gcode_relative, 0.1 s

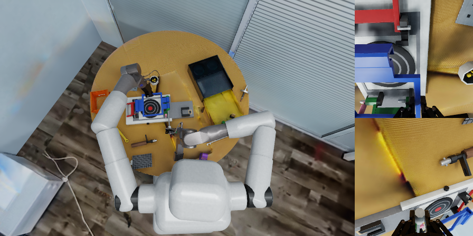R 346 86 88, 40 35 -85, -6 93 36, 16. L 565 192 92, 1 -26 -96, 100 7 -1, 9. Camera 38 52 1227, 31 -1 -95, -2 -100 0

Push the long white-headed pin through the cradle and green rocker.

T1 G91 G1 X1.0 Y0.2 Z0.5 A0.0 B0.0 C0.0 S0.0
T2 G91 G1 X0.0 Y0.0 Z0.0 A0.0 B0.0 C0.0 S0.0
